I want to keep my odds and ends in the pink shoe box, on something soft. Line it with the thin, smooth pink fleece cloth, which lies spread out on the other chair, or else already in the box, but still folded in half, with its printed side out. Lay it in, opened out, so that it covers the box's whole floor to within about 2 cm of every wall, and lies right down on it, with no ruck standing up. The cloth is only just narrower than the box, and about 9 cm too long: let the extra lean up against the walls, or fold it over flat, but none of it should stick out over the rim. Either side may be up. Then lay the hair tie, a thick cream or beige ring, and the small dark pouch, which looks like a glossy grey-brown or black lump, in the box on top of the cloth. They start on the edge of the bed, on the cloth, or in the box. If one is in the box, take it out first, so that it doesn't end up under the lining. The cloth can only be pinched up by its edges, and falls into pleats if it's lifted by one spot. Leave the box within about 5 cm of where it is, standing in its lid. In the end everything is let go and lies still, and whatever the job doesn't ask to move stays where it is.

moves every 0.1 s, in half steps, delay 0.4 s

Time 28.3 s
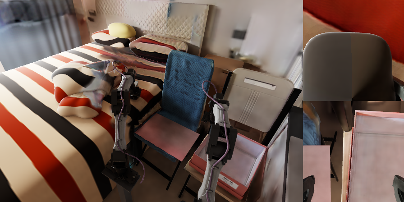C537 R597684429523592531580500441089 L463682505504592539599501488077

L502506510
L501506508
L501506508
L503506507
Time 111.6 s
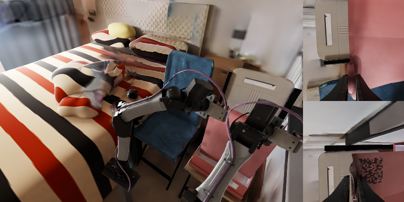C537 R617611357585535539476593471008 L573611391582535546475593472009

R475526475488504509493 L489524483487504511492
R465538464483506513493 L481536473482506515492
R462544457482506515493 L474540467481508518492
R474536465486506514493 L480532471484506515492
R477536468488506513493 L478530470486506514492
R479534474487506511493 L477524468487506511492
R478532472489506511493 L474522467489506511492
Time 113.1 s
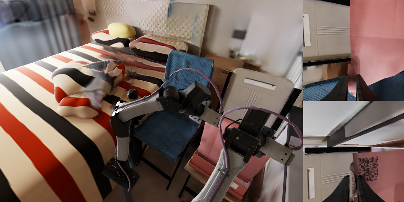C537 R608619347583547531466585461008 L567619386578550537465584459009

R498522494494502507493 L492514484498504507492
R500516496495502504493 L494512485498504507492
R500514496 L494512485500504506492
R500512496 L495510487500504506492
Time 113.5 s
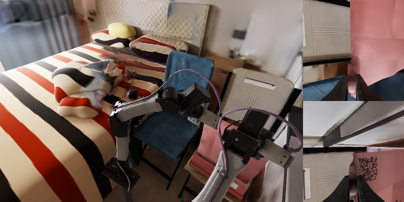C537 R606620346582549530464584459008 L565621385577552536464583457009

R501512497 L496508489
R501512497 L498506494
R501510497 L499502496
R499504498
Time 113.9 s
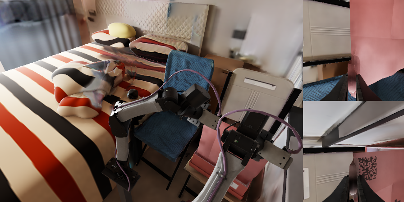C537 R605621345582550529464584459008 L565622383577554535462582457009

hold
hold
hold
hold
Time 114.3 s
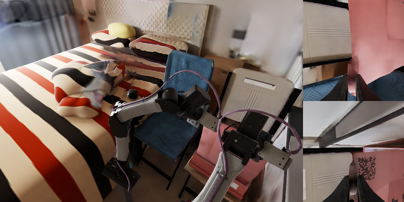C537 R605623344581551528462582458008 L564623382576555535460581458009

hold
R497494503 L498496505
R493490505503500501493 L495494508
R492488507 L491492510499500498492
R496488506 L492490507
R498496507 L493490505
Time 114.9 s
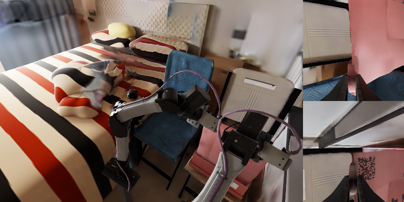C537 R605623344581552528462582458008 L564623382576555534460581458009

R500498506 L494492507
R500498506 L496494506
R500498506 L496494506
R500498506 L496494506
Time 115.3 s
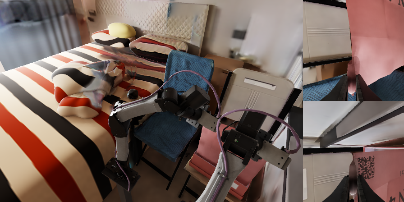C537 R604622344581551528462583458008 L564623382576556534460581458009

R498498507 L496494506
R498498507 L498498505
R498498505
L503504501
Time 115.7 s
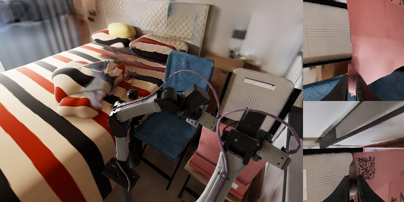C537 R604622344581551527462583459008 L563622382576555534460581457009

L503504501
L504502500
L503502501
hold
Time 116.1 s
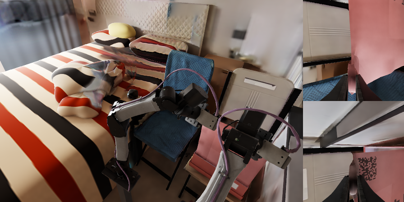C537 R604621345581551528462583459008 L562621383577555534461581457009

hold
hold
hold
hold
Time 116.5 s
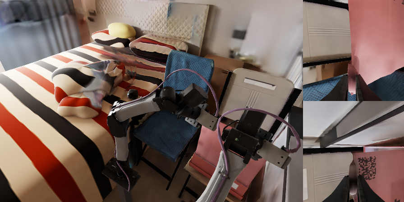C537 R604621345581552528462583459008 L562622383576555534460581457009

hold
hold
hold
hold
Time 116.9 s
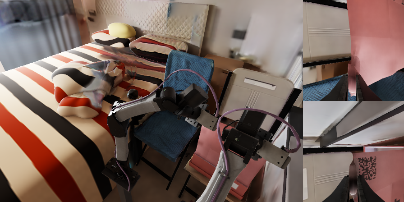C537 R604621345581552528462583459008 L563622383576555534460581458009

hold
hold
hold
hold
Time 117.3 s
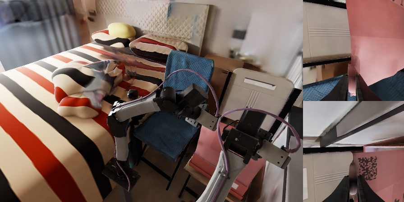C537 R604621345581552528462583459008 L563622383577555534460581458009

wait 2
R517520517500498500493 L517516515
R533538535500496500493 L531534531500498500492
R532538533 L530532527
R543524544 L540520532
R552506553502500495493 L551506538
R548504548 L550508534
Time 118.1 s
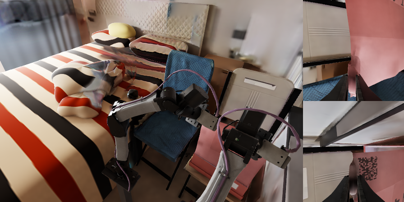C537 R604621345581552529462583459008 L563622383576555534461581458009

R554512552497502497493 L558514540498504501492
R557510553496502495493 L561514543496506501492
R546504540498504494493 L553506537
R548510541498504494493 L555518537496506501492
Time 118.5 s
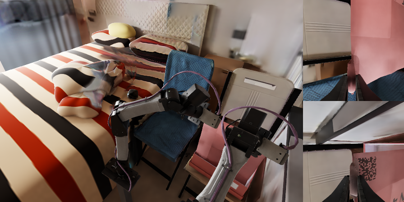C537 R609627352579553530461582458008 L567626390576555536462581456009

R551518543497506493493 L557524536496506501492
R545514534497506493493 L550520530497506499492
R547528538495506493493 L553536533496506500492
R549542537494508496493 L553544533496506500492
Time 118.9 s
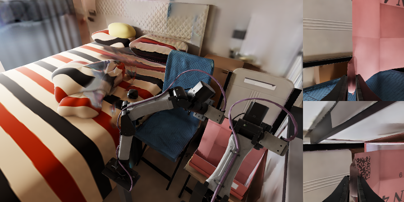C537 R618632362577557528459579455008 L575630400574557536461580455009

R542540531494508496493 L549542526496506500492
R545546534494508496493 L555554532496506501492
R548550535496508495493 L556558534496506501492
R540542527498508494493 L549550528496506500492
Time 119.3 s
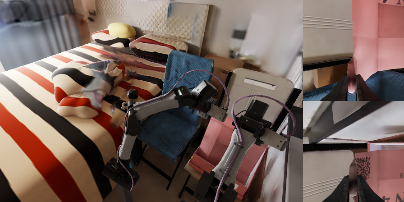C537 R624635369578556528459579455008 L581634406574557536460580454009

R545550532496508495493 L553556531497506499492
R545552534498508494493 L554558535
R541544529498508494493 L549550528
R543554533498508494493 L553558533
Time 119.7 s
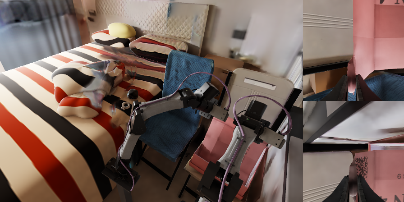C537 R630642376578557526458578454008 L587640413573558535459579454009

R543556535498508494493 L555560537
R539548528498508494493 L550550530
R541552534498506494493 L552554536
R544552537500508494493 L556550539
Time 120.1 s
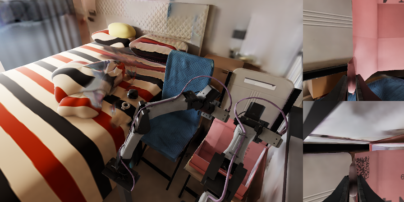C537 R636649382579557524458578454008 L592648419573559535459578454009

R539542530500506494493 L551536532500504496492
R542548535500506494493 L552542536502504495492
R545548538502506493493 L556544539502504495492
R538540532502506493493 L550534534502506493492
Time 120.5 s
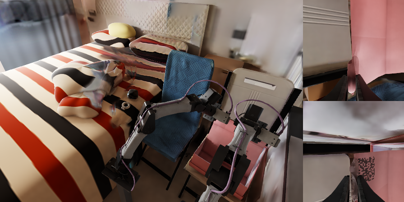C537 R641657388579556523458578453008 L598657425573559534458578453009

R542544537503506492493 L554542539503506492492
R546540540505504492493 L556542540505504490492
R541530534505504492493 L552526534505504490492
R537542531502504495493 L548542531502504493492
